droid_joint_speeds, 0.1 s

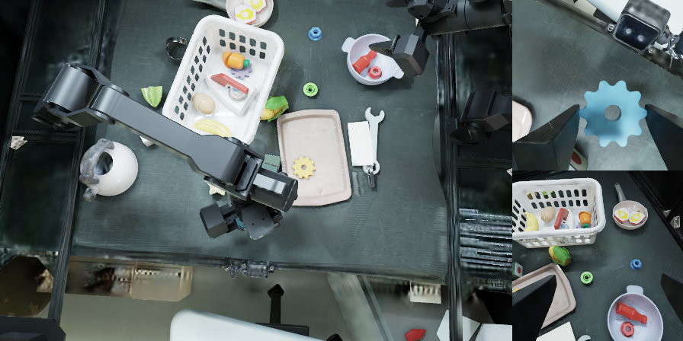R joints -20 59 70 -56 -1 -1, 100 -197 278, 25 66 -71, 94 -35 1, 86. L joints -23 126 103 -49 16 38, -228 17 71, -36 -18 -92, -46 89 1, 48. Camera -294 13 896, 20 1 -98, 3 -100 0

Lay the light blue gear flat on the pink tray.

[0.00, 0.00, 0.00, 0.00, 0.00, 0.00, 0.00, 0.03, -0.01, 0.06, -0.06, -0.03, 0.05, 0.57]
